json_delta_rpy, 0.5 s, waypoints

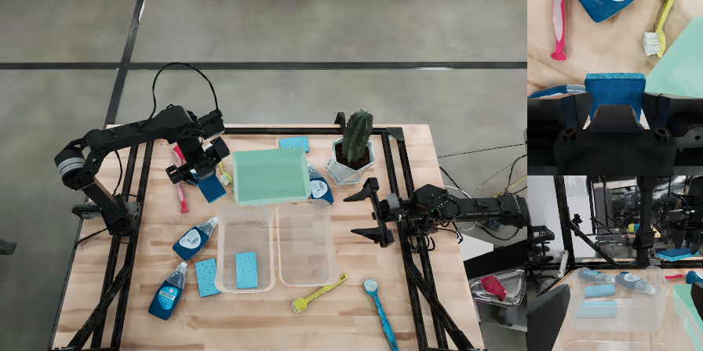R -23 -215 211, -11 99 3, 99 12 -4, 80. L 122 196 144, -21 -13 -97, 54 -84 0, 52. Camera -297 13 1043, 42 0 -91, 0 -100 0

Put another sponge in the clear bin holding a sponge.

{"right": {"position": {"x": 0.0, "y": 0.0, "z": -0.1}}, "left": {"position": {"x": -141.6, "y": -99.2, "z": -8.2}, "rotation": {"roll": -0.1, "pitch": -0.2, "yaw": -25.4}, "grip": 0.13}}
